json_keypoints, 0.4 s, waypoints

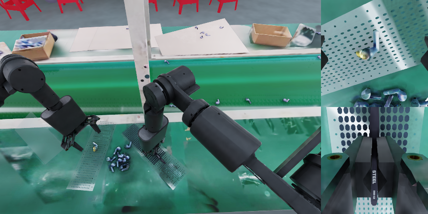R 525 -9 26, 4 5 -100, 72 -70 -1, 4. L 558 239 39, -10 -16 -98, 84 -55 0, 76. Base. Camera 308 -44 613, 58 1 -81, 1 -100 -1
{"right": {"points": [520.3, -15.2, 145.7, 515.9, -0.6, 26.1, 533.2, -17.4, 25.8]}, "left": {"points": [570.4, 259.0, 156.3, 598.2, 213.0, 38.8, 518.0, 265.6, 38.4]}, "base": [0.0, 0.0, 0.000]}

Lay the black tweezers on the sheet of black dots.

{"right": {"points": [520.6, -15.3, 143.4, 517.8, -2.2, 23.7, 532.1, -16.1, 23.5]}, "left": {"points": [570.7, 259.0, 156.2, 599.2, 212.5, 38.7, 517.6, 266.0, 38.3]}}
